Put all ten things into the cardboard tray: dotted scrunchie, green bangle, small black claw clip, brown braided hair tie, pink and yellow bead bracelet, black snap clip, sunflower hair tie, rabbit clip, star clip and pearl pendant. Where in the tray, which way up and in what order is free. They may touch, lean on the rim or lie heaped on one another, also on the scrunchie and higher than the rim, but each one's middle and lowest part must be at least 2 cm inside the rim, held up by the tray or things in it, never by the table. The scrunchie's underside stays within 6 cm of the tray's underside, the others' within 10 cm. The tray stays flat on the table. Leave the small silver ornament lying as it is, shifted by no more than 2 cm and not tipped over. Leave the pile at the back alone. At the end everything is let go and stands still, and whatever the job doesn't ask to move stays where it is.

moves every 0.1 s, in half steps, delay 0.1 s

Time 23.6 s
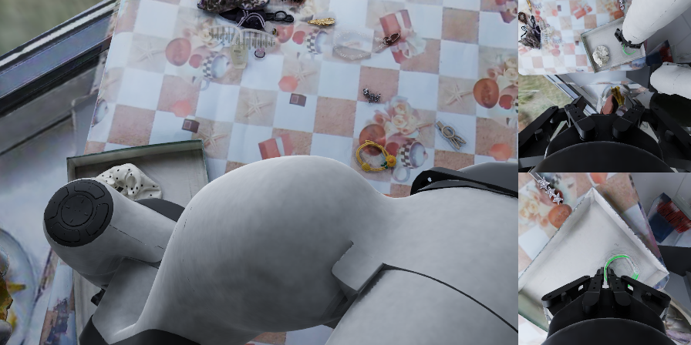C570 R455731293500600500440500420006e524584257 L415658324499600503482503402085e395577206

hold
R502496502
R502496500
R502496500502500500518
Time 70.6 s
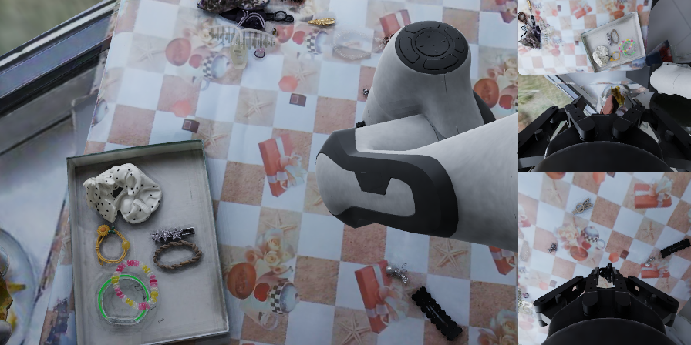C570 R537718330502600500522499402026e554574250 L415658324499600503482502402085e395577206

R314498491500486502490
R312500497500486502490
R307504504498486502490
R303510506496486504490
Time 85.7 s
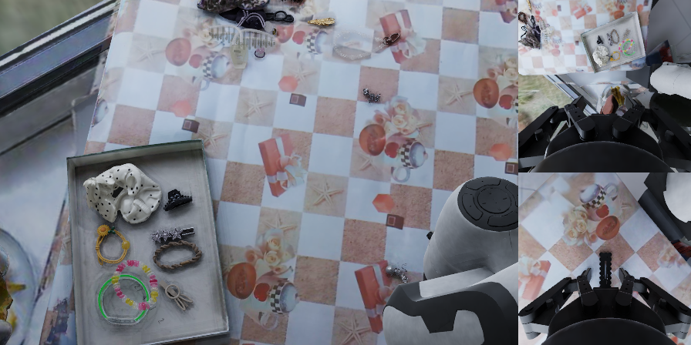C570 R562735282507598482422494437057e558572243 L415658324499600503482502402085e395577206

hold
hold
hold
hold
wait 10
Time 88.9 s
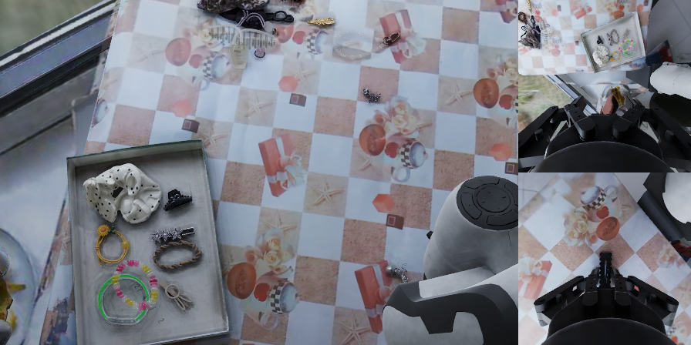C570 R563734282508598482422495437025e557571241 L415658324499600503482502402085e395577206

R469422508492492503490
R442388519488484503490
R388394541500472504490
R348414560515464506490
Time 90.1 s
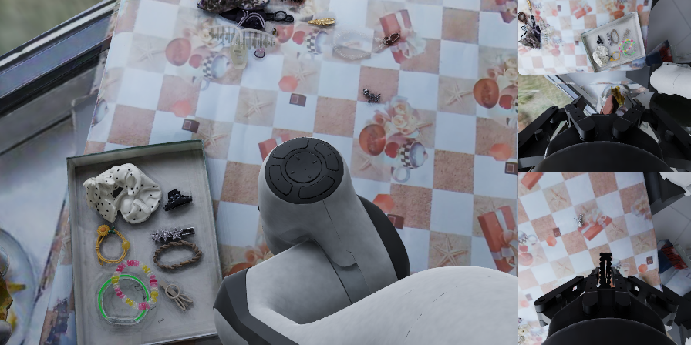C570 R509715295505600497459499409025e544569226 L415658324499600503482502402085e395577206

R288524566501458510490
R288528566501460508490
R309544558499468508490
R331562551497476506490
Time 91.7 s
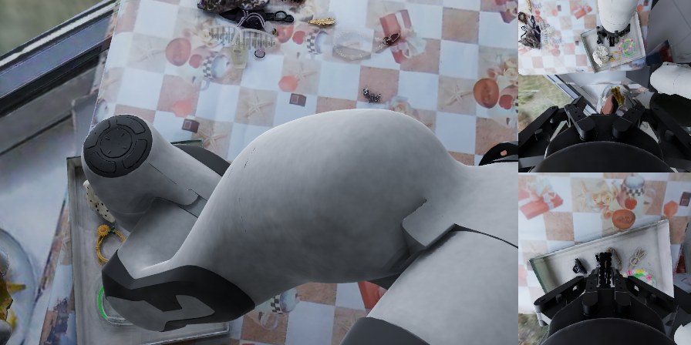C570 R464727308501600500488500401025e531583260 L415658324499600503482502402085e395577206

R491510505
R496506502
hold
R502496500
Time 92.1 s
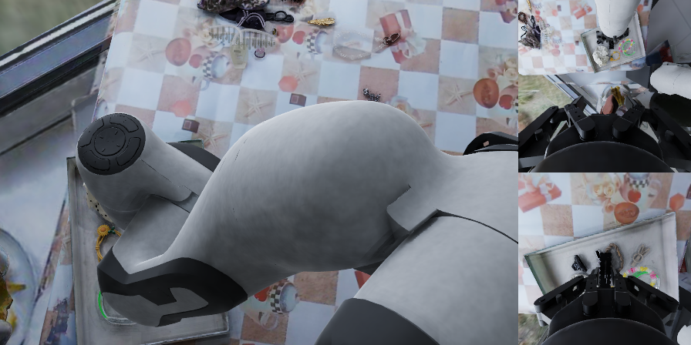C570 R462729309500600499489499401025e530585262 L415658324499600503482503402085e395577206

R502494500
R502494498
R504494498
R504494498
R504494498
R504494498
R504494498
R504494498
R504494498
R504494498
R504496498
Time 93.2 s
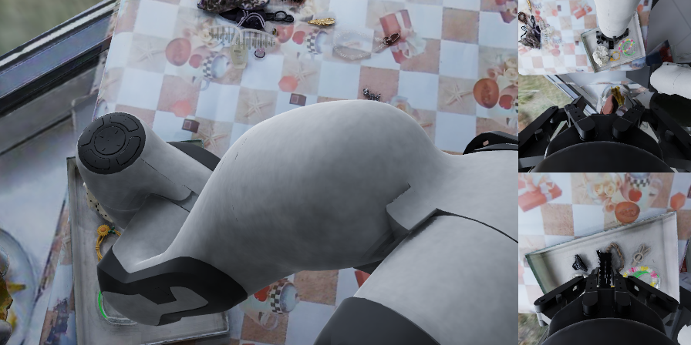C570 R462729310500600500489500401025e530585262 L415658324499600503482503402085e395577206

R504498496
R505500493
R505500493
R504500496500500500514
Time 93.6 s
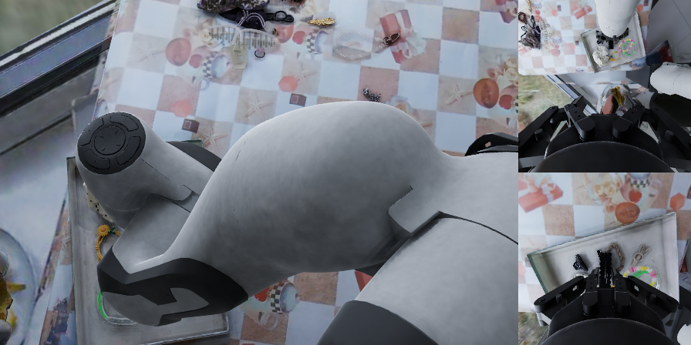C570 R462728310500600500489500401025e530585262 L415658324499600503482503402085e395577206

R502498498500500500514
R504480500500500500514
R508462499500500500507
R547444493
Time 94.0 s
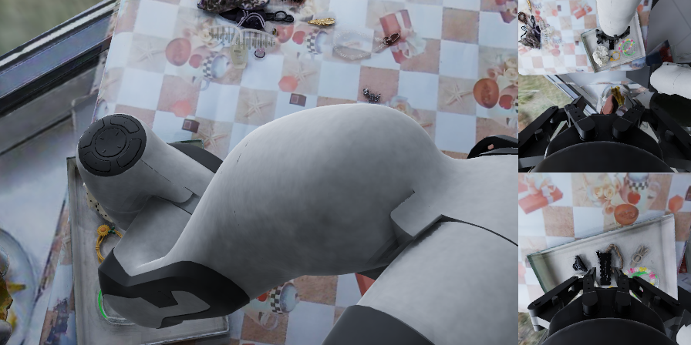C570 R463727309500600500489500401038e531584261 L415658324499600503482503402085e395577206

R589432484
R636446474496502500500
R670462469
R685478465496504500505
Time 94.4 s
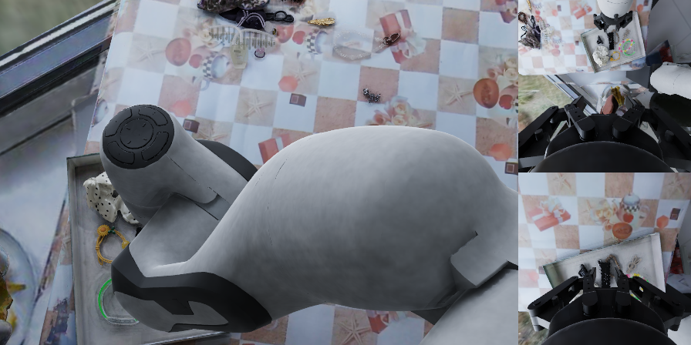C570 R474720308501600500488500401038e536578252 L415658324499600503482503402085e395577206

R683488463496504502505
R677492464498504502507
R673492466498504502500
R672492468500504502506
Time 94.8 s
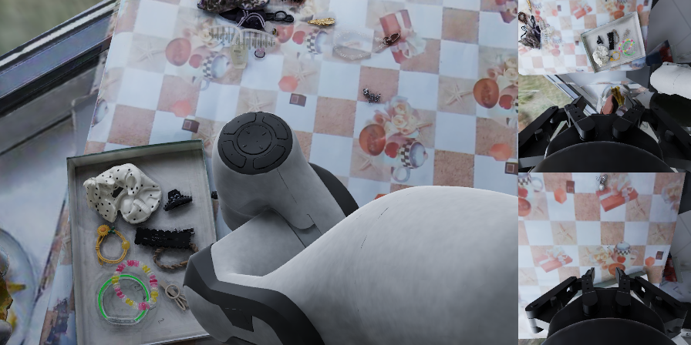C570 R502719303502600496485497401045e543572239 L415658324499600503482503402085e395577206

R670492473500504502500
R668494475500504504505
R668498475500502504500
R651520479498502504500
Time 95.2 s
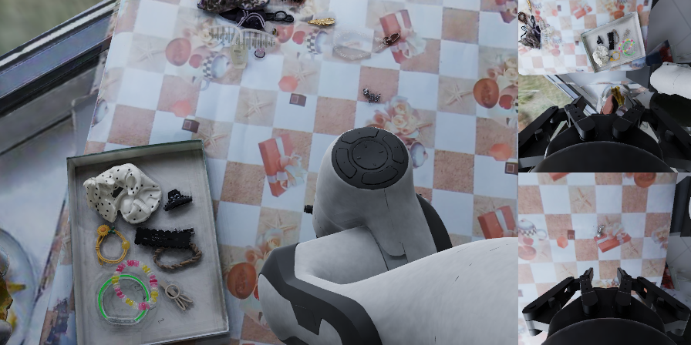C570 R529719297503600495482495402050e547569229 L415658324499600503482503402085e395577206

R633544483
R588564492
R550578498500498502500
R517578504
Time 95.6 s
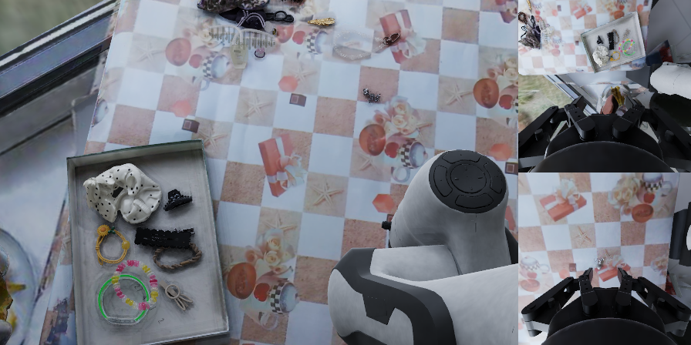C570 R549723294503600496480496402051e550569229 L415658324499600503482503402085e395577206

R499574510496500504500
R495560513496500504500
R498546518496500504500
R500532522
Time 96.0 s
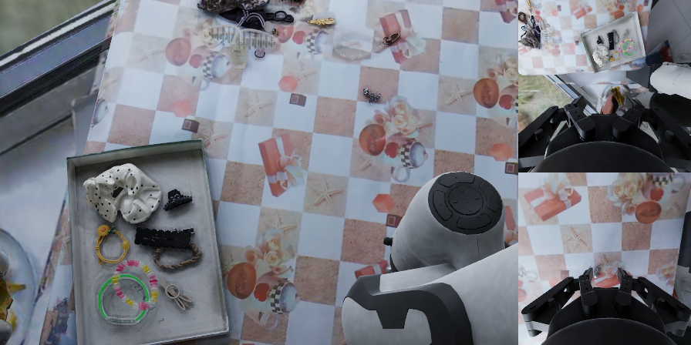C570 R550731291503600496481496402051e553571239 L415658324499600503482503402085e395577206

R501522526
R501518526
R501516524
R500516522
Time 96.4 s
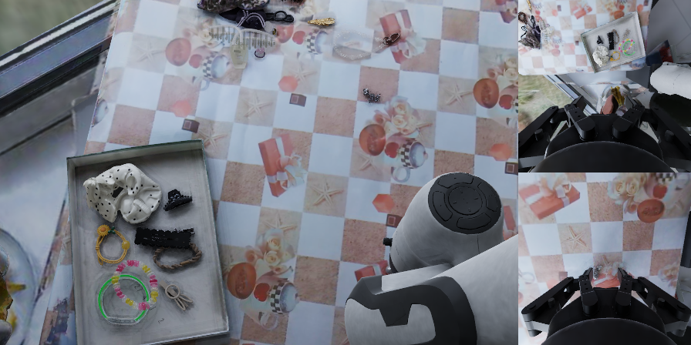C570 R550732292502600495481496402051e554572242 L415658324499600503482503402085e395577206

R500516522
R500516518
R499516510
R498514502
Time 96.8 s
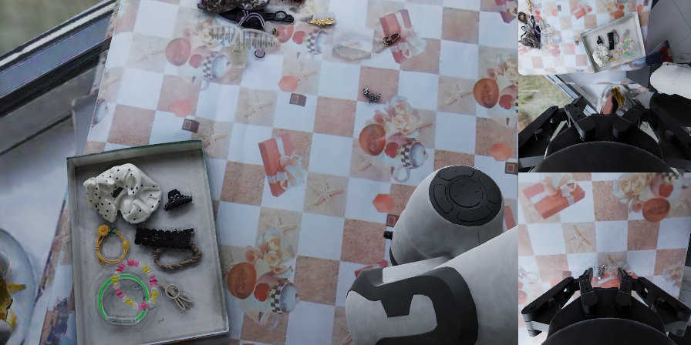C570 R550733294502600495480496402051e554572244 L415658324499600503482503402085e395577206

R500508498
hold
R502496498
R502492500
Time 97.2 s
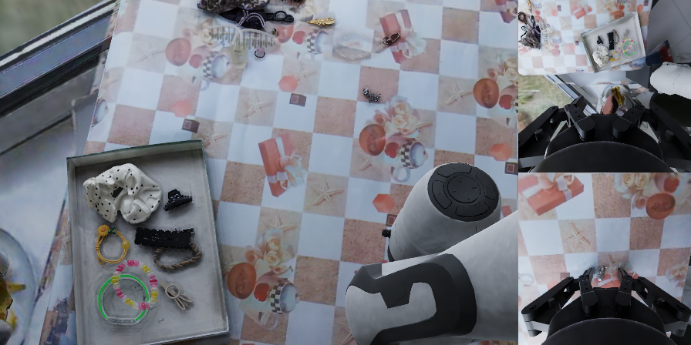C570 R549735295501600494480494402051e555574248 L415658324499600503482503402085e395577206

R502492500
R502492500
R502492500
R502492500
R502492500
R502492500
R502494498
R502494496
R499496494
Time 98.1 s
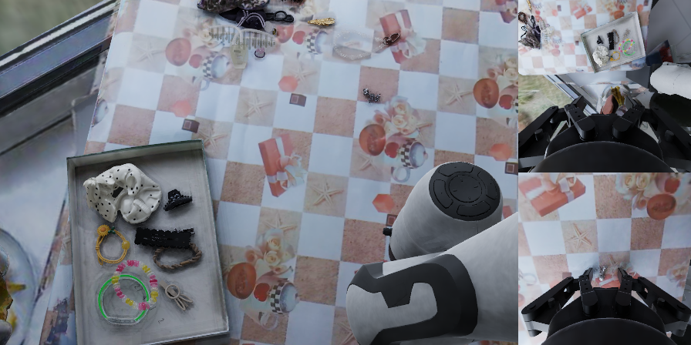C570 R550734295501600495480495402051e555573248 L415658324499600503482503402085e395577206

R499498492
R499500490
R501500492
R501500494
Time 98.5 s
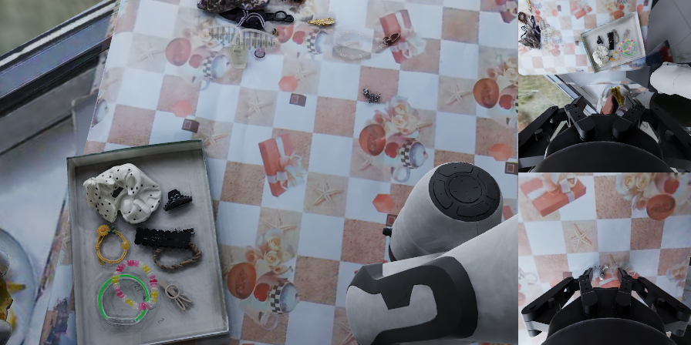C570 R550734295501600495480495402051e555573247 L415658324499600503482503402085e395577206

hold
hold
hold
hold
R500502500500500500460
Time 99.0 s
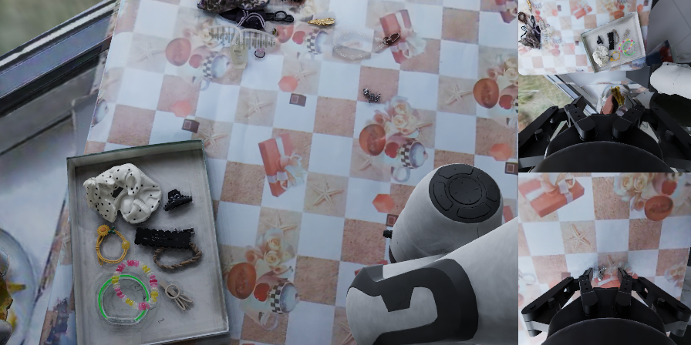C570 R550734294501600495480495402051e555573247 L415658324499600503482503402085e395577206

R500502500500500500460
R500502500500500500460
R500502500500500500466
R500502500500500500481
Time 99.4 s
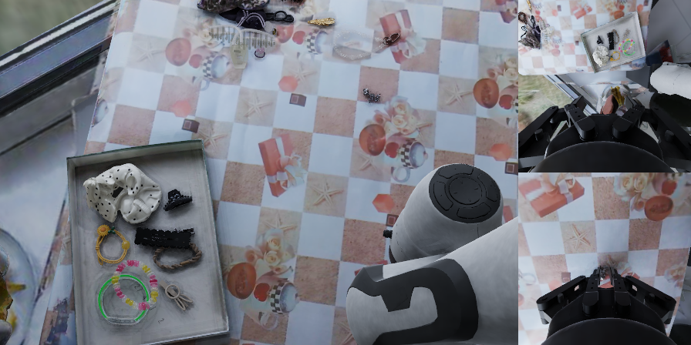C570 R550734294501600495480495402018e555573246 L415658324499600503482503402085e395577206

R500502500500500500482
R500502500500500500482
R500502500500500500482
R500482500
R498462500
R476428501498500500490
R454396501
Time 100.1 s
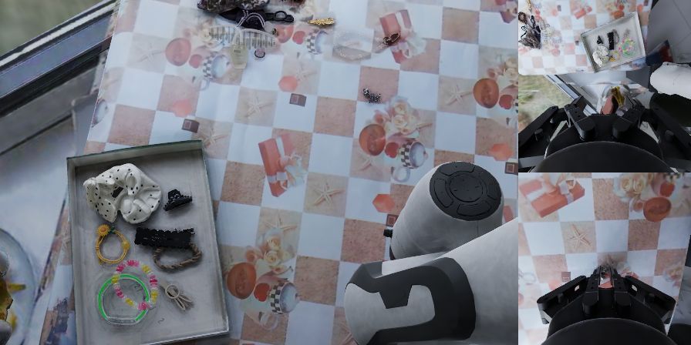C570 R550733294501600493481494402018e554572243 L415658324499600503482503402085e395577206

R403398501
R362412504508496501490
R329444499510496503490
R312474495508498503490
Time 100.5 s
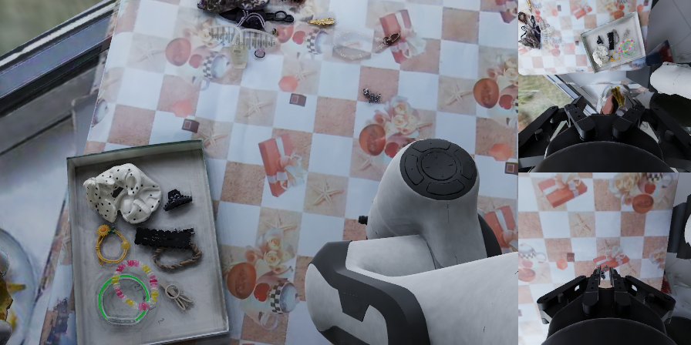C570 R538720295502600494483495402018e547569227 L415658324499600503482503402085e395577206

R308492494505498506490
R307500498501500506490
R301506502499500508490
R297512505497500508490
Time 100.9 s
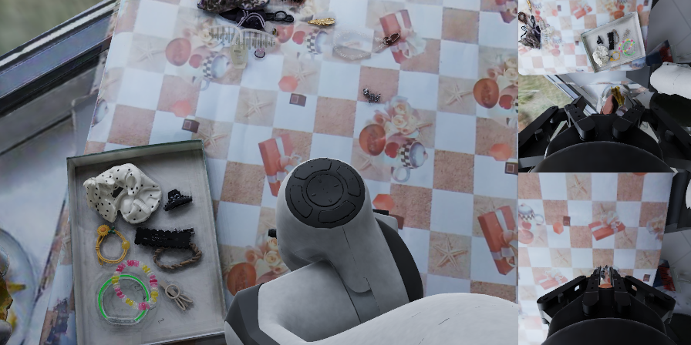C570 R513716293504600501487501401018e543569222 L415658324499600503482503402085e395577206

R297526503495500509490
R299536503493500509490
R327560500491500509490
R353578499489502509490
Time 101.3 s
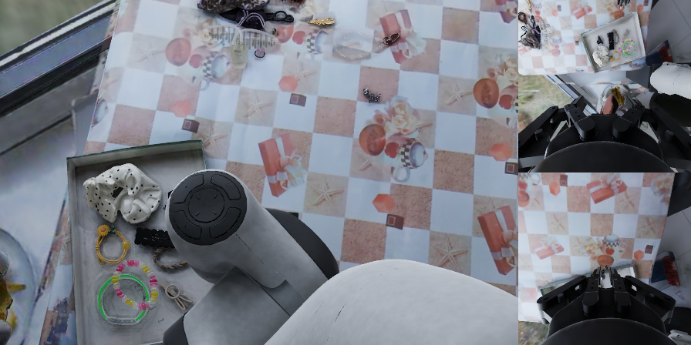C570 R488716294504600505490505401018e540571232 L415658324499600503482503402085e395577206

R397584498487504510490
R430584500489506509490
R454568501491506507490
R464552502493504505490
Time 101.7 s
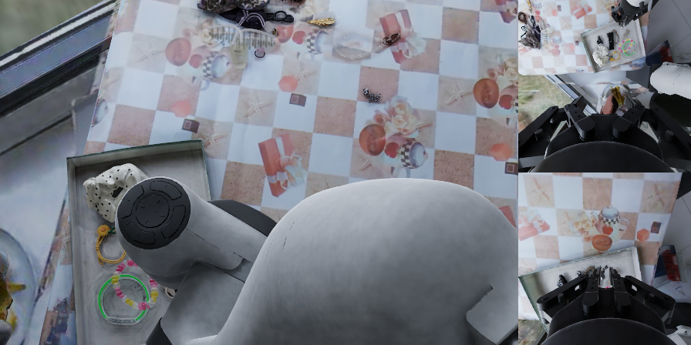C570 R476725293502600502491503400018e537576249 L415658324499600503482503402085e395577206

R466532502494504505490
R466520502496504504490
R468514502498504504490
R468512500
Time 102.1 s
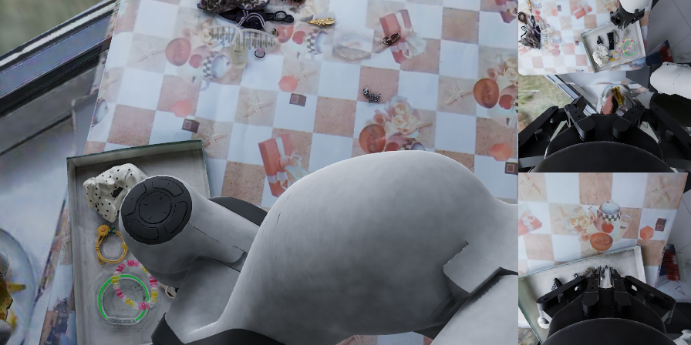C570 R476729294502600501490501400018e535578253 L415658324499600503482503402085e395577206

R470514499498504504490
R470514499498504504490
R474514499
R482514500
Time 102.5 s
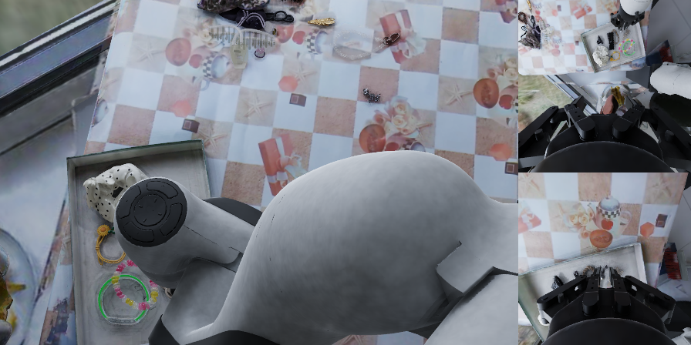C570 R474729293501600501489501401018e535579254 L415658324499600503482503402085e395577206

R490510501
R496504502
hold
R502496500
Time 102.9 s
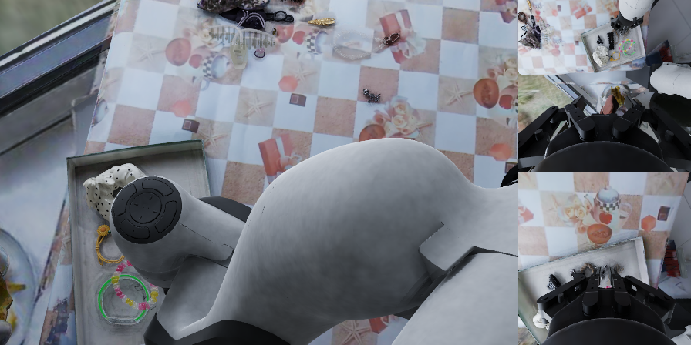C570 R472731293500600500488500401018e534580257 L415658324499600503482503402085e395577206

R504494500
R504494500
R504494500
R504494500
R504494500
R504494500
R504494500
R504494500
R504494500
R504496500
R504496498
R506498495
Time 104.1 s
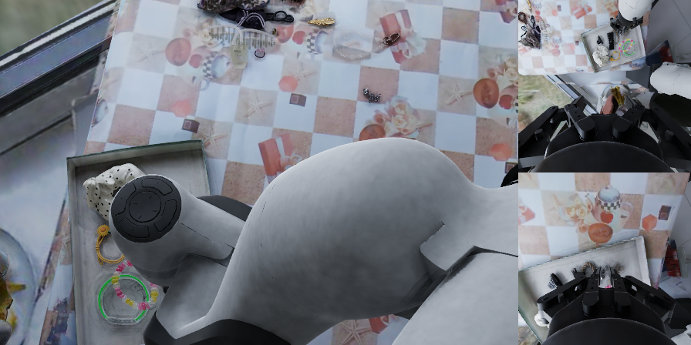C570 R471730294500600500488500401018e534580257 L415658324499600503482503402085e395577206

R506500495
R506500495
R504500496498500500516
R502500498500500500516
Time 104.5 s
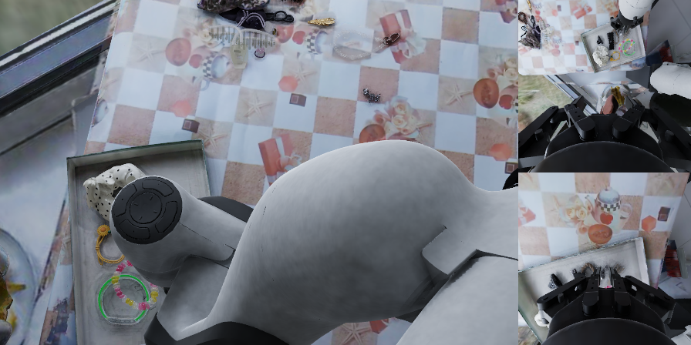C570 R472730294500600500489500401018e534580256 L415658324499600503482503402085e395577206

R500476500500500500516
R500454500500500500508
R508406503
R519366504
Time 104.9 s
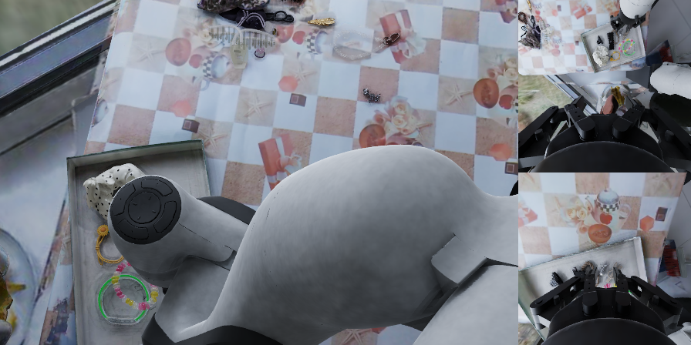C570 R471727293500600500488500401034e535578252 L415658324499600503482503402085e395577206

R562346511500498498509
R601342517504498498509
R643366522506498497517
R668392525506500499509
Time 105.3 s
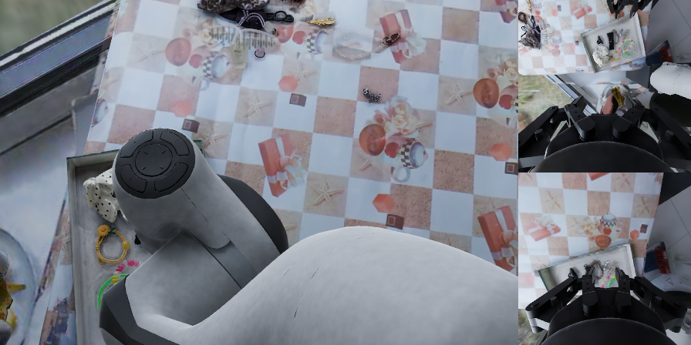C570 R479707296500600498488498401043e540571231 L415658324499600503482503402085e395577206

R678422526504500502519
R678442526500500504512
R672454525499498506521
R666458525497498508511
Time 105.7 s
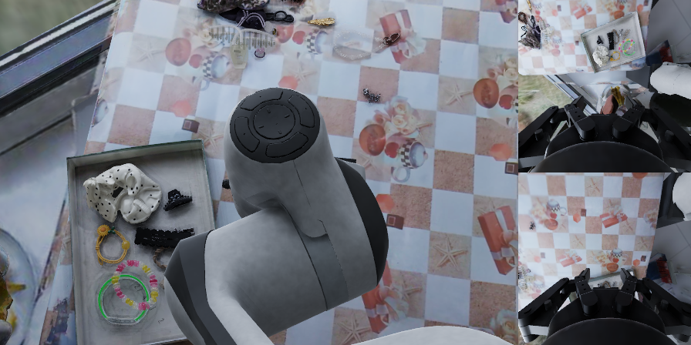C570 R508695301503600501488502401064e544570208 L415658324499600503482503402085e395577206

R658458526497498508516
R652458527499498506507
R628462526498496504509
R605468520
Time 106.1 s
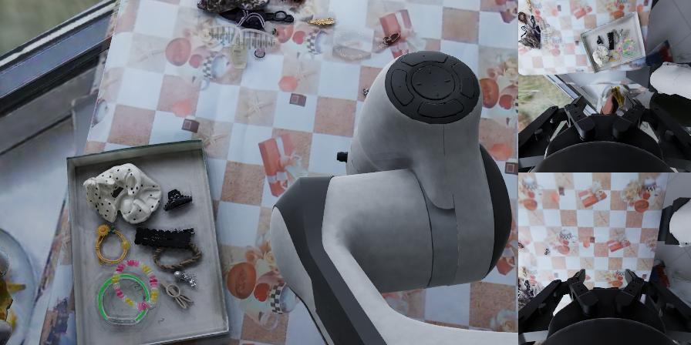C570 R534689306501600500486501401081e546570202 L415658324499600503482503402085e395577206

R566476515
R540482512498494500500
R515484510498494500500
R503486510498494502500
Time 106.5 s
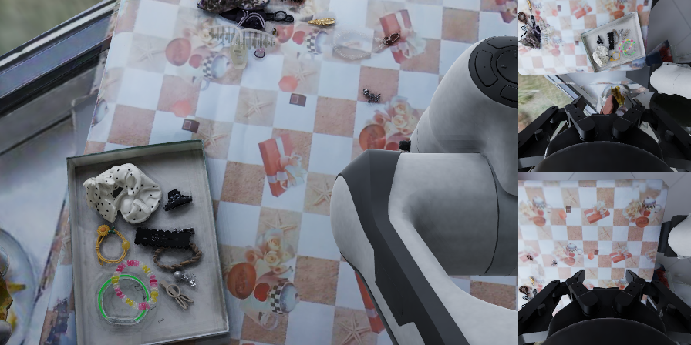C570 R546687307501600500486501401084e546571201 L415658324499600503482503402085e395577206

R497486508498494502500
R497486510498494502500
R497486510498494502500
R497486510498494502500
R499488508
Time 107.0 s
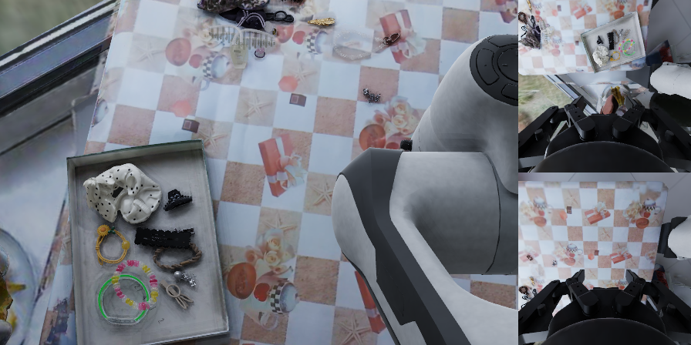C570 R546687307501600500487500401084e546571201 L415658324499600503482503402085e395577206

R499492506
R498498502
R496502500
R496504500
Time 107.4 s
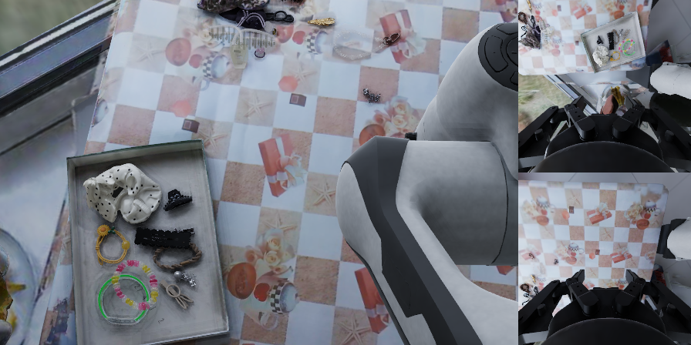C570 R547685308500600500489500401084e547571201 L415658324499600503482503402085e395577206

R496506500
R496506500
R496504500
R498506500
R500506500
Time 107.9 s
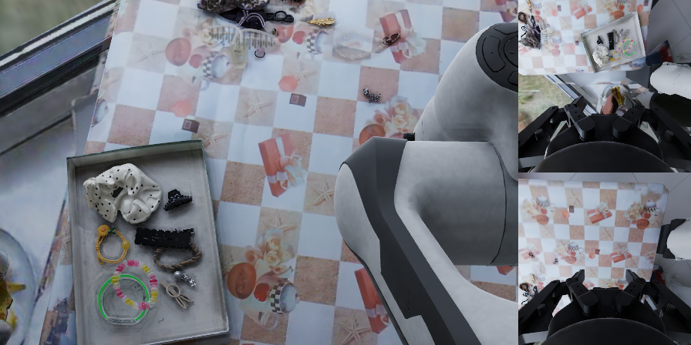C570 R546685308500600500489500401084e547571201 L415658324499600503482503402085e395577206

R500506500
R500506500
R500504500
hold
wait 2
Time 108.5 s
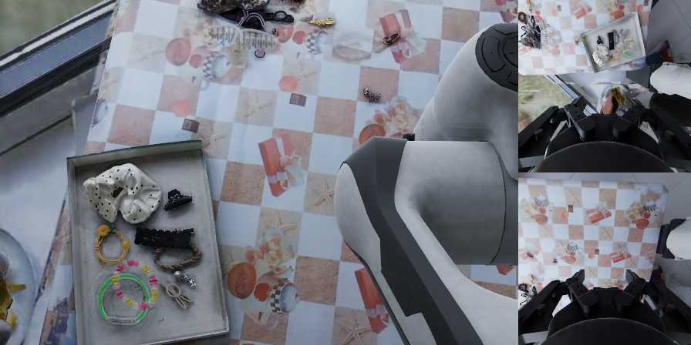C570 R546685308500600499489499401084e547571201 L415658324499600503482503402085e395577206

hold
hold
hold
hold
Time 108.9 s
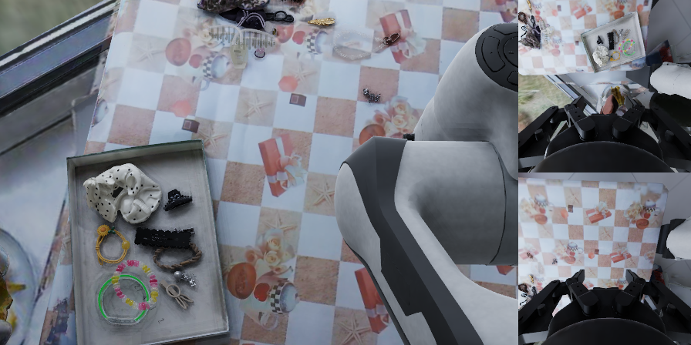C570 R546685308500600499489499401084e547570201 L415658324499600503482503402085e395577206

hold
hold
hold
hold
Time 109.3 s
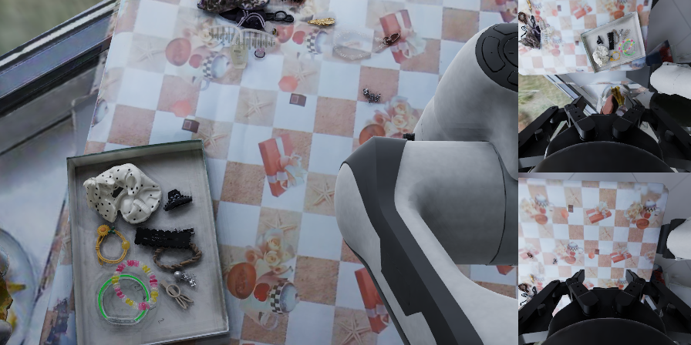C570 R546685308500600500489500401084e547570201 L415658324499600503482503402085e395577206

hold
hold
hold
hold
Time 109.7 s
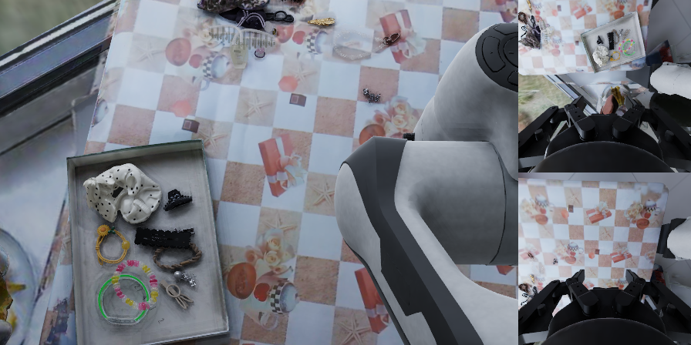C570 R546685308500600500489500401084e547570201 L415658324499600503482503402085e395577206

done
